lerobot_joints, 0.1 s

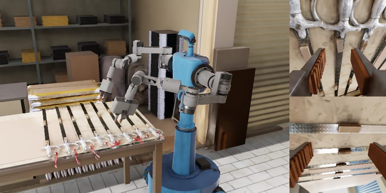R joints 2 74 -62 -99 -64 42, 592 -196 91, 43 22 -88, -15 97 17, 58. L joints -9 72 -53 -100 73 -126, 582 223 112, 30 -31 -90, 95 5 30, 26. Camera 950 1673 806, -32 -88 -34, -94 35 0
{"right_j1.pos": 2.0, "right_j2.pos": 74.4, "right_j3.pos": -61.9, "right_j4.pos": -98.6, "right_j5.pos": -64.3, "right_j6.pos": 41.6, "right_grip.pos": 86, "left_j1.pos": -9.5, "left_j2.pos": 72.4, "left_j3.pos": -53.0, "left_j4.pos": -99.8, "left_j5.pos": 72.8, "left_j6.pos": -125.7, "left_grip.pos": 39}

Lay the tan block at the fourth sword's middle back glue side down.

{"right_j1.pos": 4.2, "right_j2.pos": 74.0, "right_j3.pos": -58.2, "right_j4.pos": -90.7, "right_j5.pos": -66.1, "right_j6.pos": 35.2, "right_grip.pos": 84, "left_j1.pos": -9.5, "left_j2.pos": 72.4, "left_j3.pos": -53.0, "left_j4.pos": -99.8, "left_j5.pos": 72.8, "left_j6.pos": -125.7, "left_grip.pos": 38}
